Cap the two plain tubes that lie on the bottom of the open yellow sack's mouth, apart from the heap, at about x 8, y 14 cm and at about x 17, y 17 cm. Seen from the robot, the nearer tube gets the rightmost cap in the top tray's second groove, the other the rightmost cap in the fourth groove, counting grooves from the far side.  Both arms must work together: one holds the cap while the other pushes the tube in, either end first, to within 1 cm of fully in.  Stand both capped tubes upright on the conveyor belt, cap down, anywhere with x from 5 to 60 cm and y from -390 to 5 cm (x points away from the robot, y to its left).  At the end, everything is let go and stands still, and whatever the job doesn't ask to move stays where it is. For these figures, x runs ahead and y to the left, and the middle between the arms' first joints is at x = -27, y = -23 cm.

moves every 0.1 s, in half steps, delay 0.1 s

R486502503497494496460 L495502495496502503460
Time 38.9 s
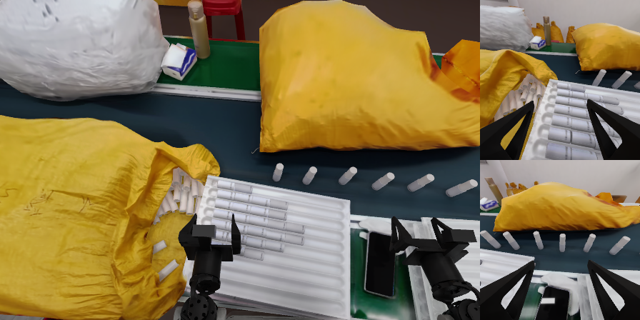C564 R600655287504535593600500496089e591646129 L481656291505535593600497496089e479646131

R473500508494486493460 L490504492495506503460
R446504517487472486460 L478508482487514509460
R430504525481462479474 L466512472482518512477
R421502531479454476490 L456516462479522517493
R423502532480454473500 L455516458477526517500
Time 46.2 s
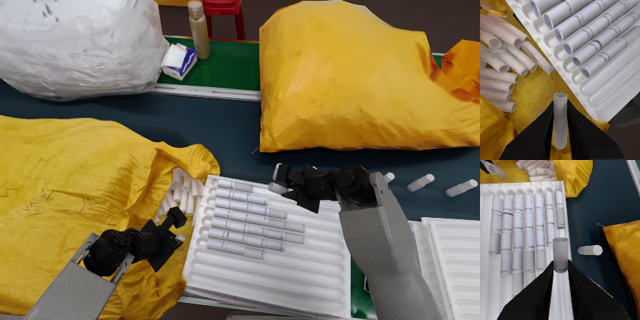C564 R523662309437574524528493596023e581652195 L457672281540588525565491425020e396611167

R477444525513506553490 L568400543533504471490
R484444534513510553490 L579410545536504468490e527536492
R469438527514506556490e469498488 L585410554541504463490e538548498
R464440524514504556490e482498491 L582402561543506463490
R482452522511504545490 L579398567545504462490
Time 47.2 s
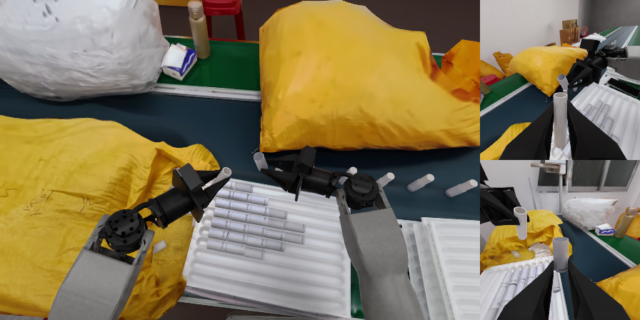C564 R513643317409514538538501592023e574653191 L494624309579517559558512420020e419634175

R512492508e541502512 L576406562540504465490
R501490504e546502513 L571414559538502468490
R509494502 L560452543526500478490e581538549
R516498509 L551488528514500487490
R498496500 L533508512505500495490
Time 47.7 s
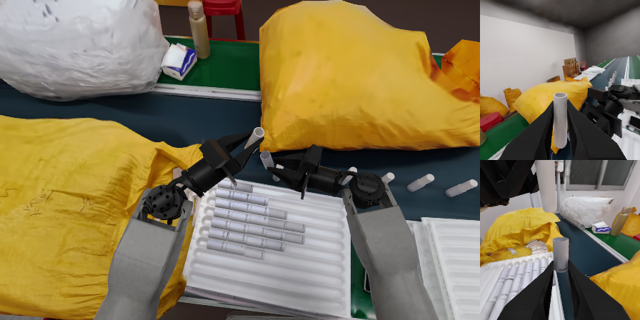C564 R516644319409516539540500592023e581653192 L510609320580483557560519422020e436644187

R489494498e535500509 L520512506
R496496499e535500509 L507504505
R509502502 L501498504
R511502506
R495500497
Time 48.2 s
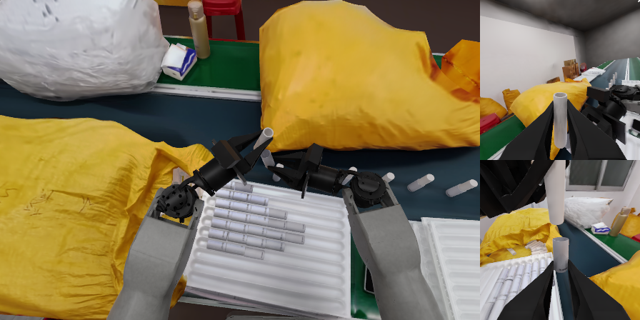C564 R516643319409515539540500592023e584653193 L512611320580483557560519422020e440646187

R491500496
hold
hold
hold
hold
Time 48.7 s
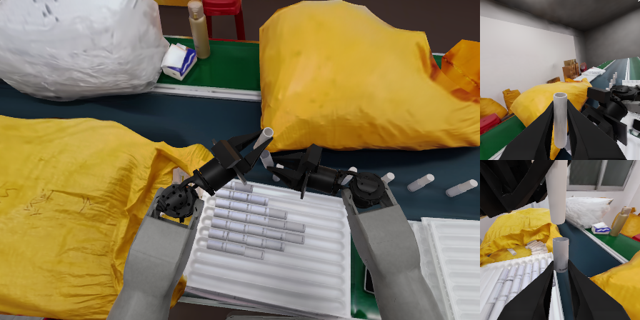C564 R515643319409515539539500592023e585653193 L512611321580483557560519422020e440646187

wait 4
L508516500500500502490
L514534499499498504490
L514538499
L511530496
L509528496
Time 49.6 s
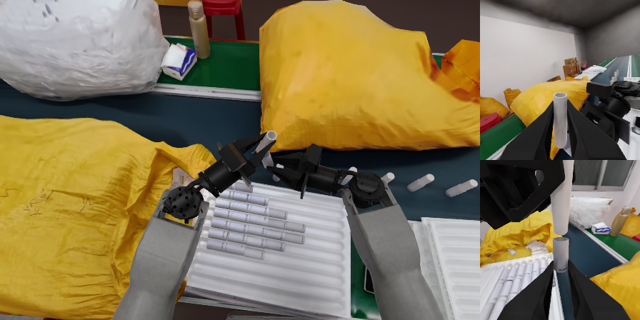C564 R515643319409515539539500592023e585653193 L514616321580484558560520423020e441647187

L513530493
L509526494494500489490
L507520494487502478490
L499516496483502467490
L497516496483504465490
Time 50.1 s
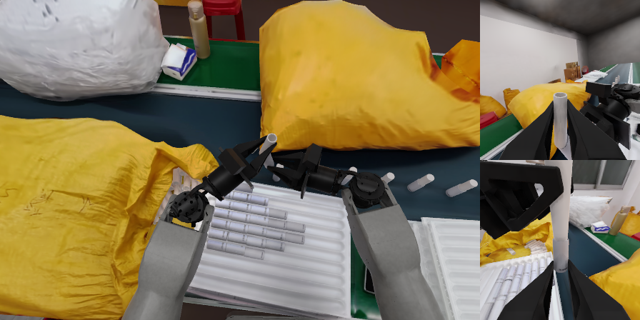C564 R515643319409516539540500592023e585653193 L515617321577475559563509423020e446649185

L497516496483504467490
L498516498484504473490
L501518496487504478490
L505520495488504480490
L503520495488504482490
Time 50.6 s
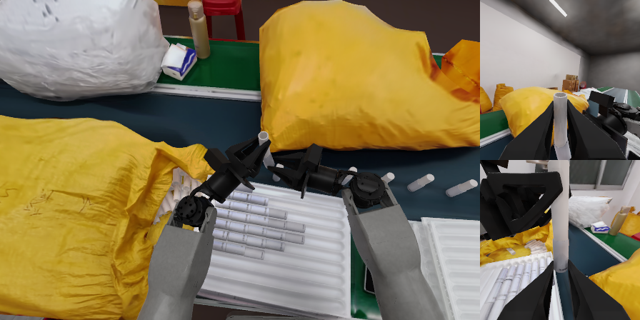C564 R515643319409516539540500592023e585653193 L511618323569463562563487423020e453651182

L501520496488504482490
L499520496491504484490
L499518496494504489490
L498516498494504491490
L494514501494502491490
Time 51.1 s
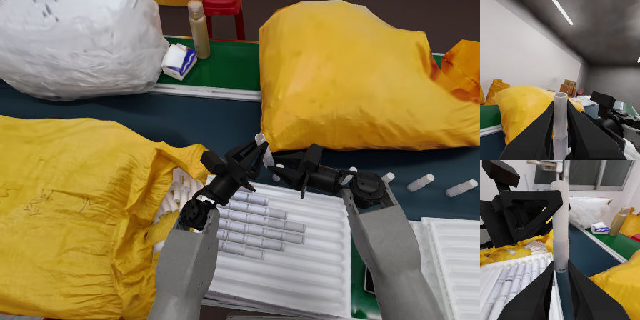C564 R515643319409515539540500592023e585653193 L510621323566459563559475423020e458653181

L493514504494502491490
L496510501497502495490
L498508498
L498506498
L500506498
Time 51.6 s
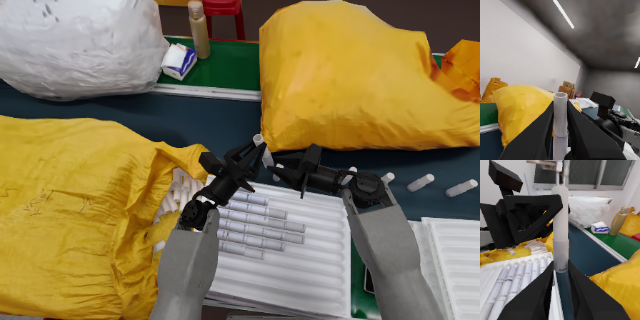C564 R515643319409515539540500592023e585653193 L510622323564457563557472423020e459653181

L500506500
L500506500
L500504500
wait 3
L504510499
L506520499496500501490
L506526499
L510530498
R500496500 L510530498
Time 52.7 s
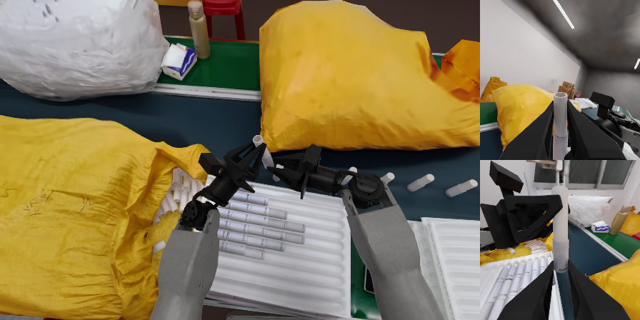C564 R515644319409517539540500592023e585654192 L510623323564457563557471423020e460653181

R500492500 L510530498
R498490500 L507526496
R498490500 L508524498
R498490500 L508524498
R498490500 L508524498
R498492498 L508524498
R498492500 L508524498
R498494500 L508524498494502501490
R498494500 L508524498494502501490
R498494500 L512524498493502507490
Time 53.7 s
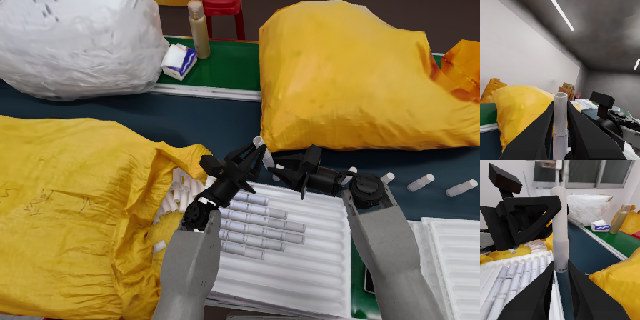C564 R515645319410517539540501592023e585654192 L510624323563455563557471423020e460653181

R498496500 L516524499493502516490
L515524501493504514490
L510522500491504508490
R502516500 L500512502491502496490
R502516500 L496516503490500490490
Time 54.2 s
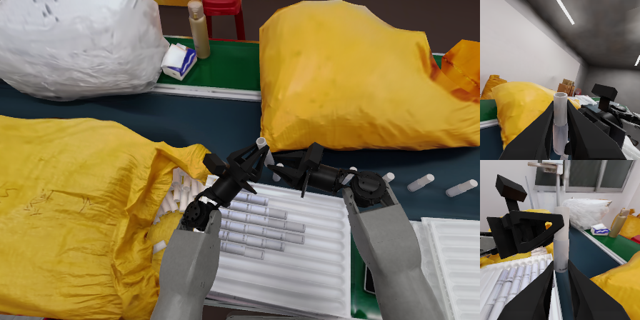C564 R515642319409514539539500592023e585653193 L511626323566461564556470423020e459653181

R502514500 L496514501494500491490
R502512500 L498514500494498493490
R502510500 L504510497500500502490
R502506500 L507506496504500507490
R502504500 L505504497504500507490
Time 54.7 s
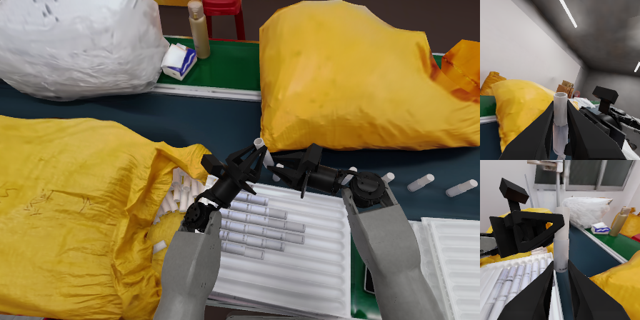C564 R515643319409515539539500592023e585653193 L511627323564459565556467424020e460653180

R502504500 L505504497
L504502499
L504502499
L504502499
L504502499
L504502499
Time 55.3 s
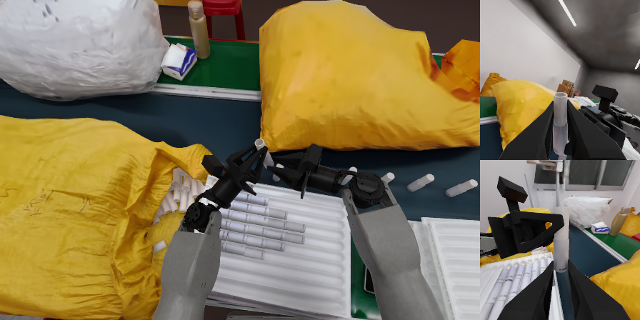C564 R515643319409515539540500592023e585653193 L511627323565460564556468424020e460653181

hold
L502502500500500500517
L502500500500500500517
L502500500500500500516
R500506500 L494494501
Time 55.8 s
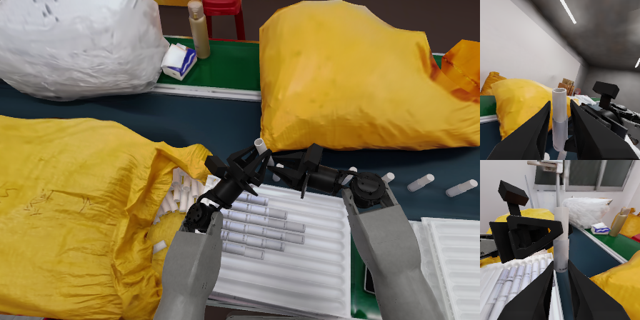C564 R515642319409514539539500592023e585653193 L513629323566461564556469423035e460653180

R500506500 L494492501
R500506500 L494494501
R500504500 L496494501
L500500500497502505500
L502502500492504512500
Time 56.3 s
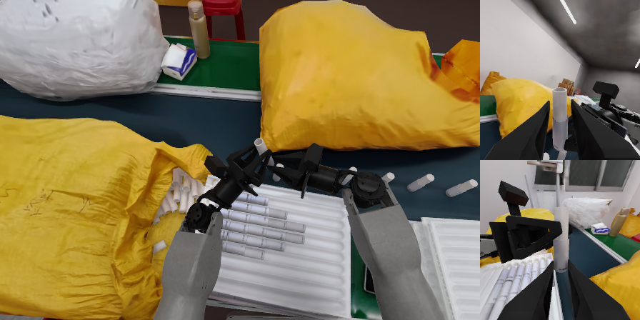C564 R515642319409515539539500592023e585653193 L512629323566462565556468424035e458652181

L504508497483510526500
L505510497477514537500
L505512495474518544500
L502504500474516544500
L504502499476518544500
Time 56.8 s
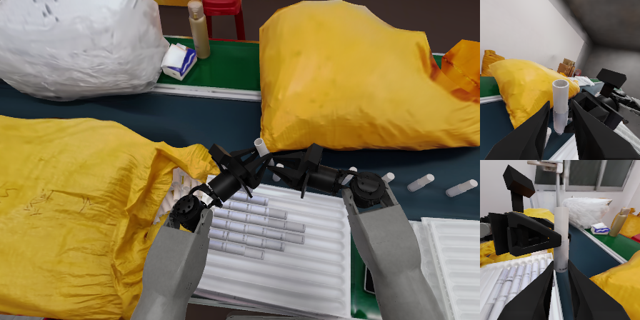C564 R515642319409515539539500592023e585653193 L513633322579497561557467425035e445648185

L504504499476518544500
L502504500477516539500
L498500502481512535500
L498494502492506520500
L501494504500502508500
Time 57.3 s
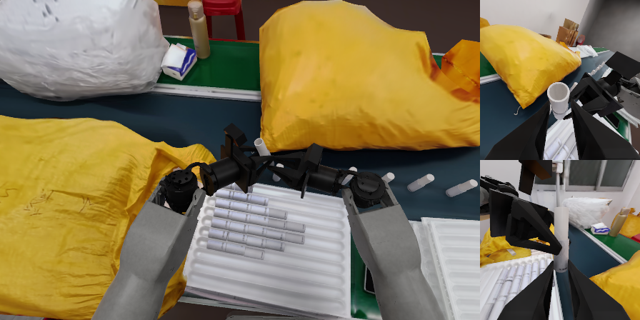C564 R515642319409515539539500592023e585653193 L514635322582532548557470424035e433641195

hold
hold
hold
hold
L500500500500500500465
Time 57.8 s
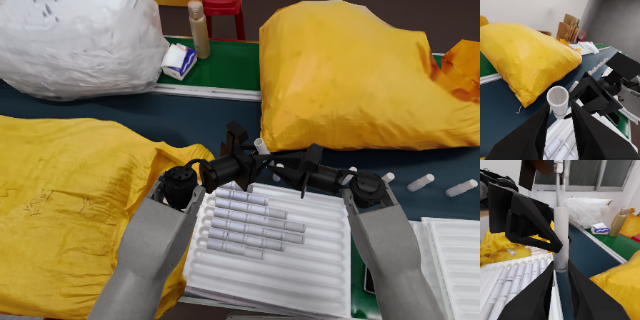C564 R515642319409515539539500592023e585653193 L514635322581532548557470424035e432640196

L500500500500500500465
L502500500500500500477
L502498500500500500477
L500500498500500500477
L500500498
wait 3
R500500500500500500518
R500500500500500500518
R500500500498498500516
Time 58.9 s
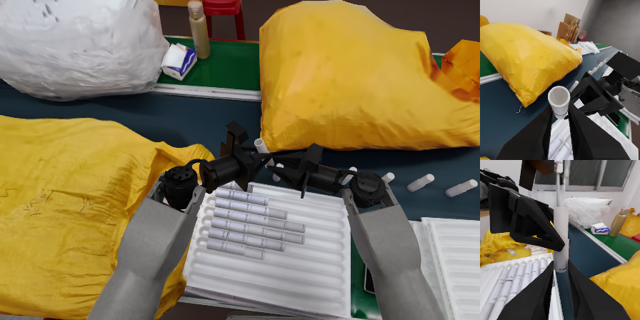C564 R515642319409515539539500592037e585653193 L514635322581532549558470424024e432640196

hold
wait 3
R504500499
R506500499
R528496488 L499502506
R550494477 L498506511500496502490
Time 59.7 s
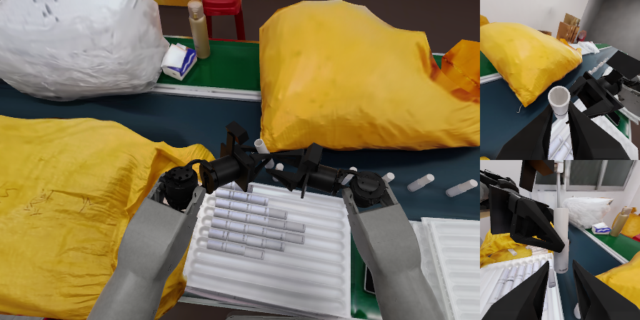C564 R515642318408515538538501592039e588654192 L514635322581532549558471424024e433641196

R568506464499500486500e572506471 L490528543500482510490
R568528453494498473500e590504469 L486550570501468516490e531512520
R555542442489496457500 L484566593500458518490e551518530
R547548441487494447500 L484570599500456520490
R538550437489492445500 L483570608500454522490
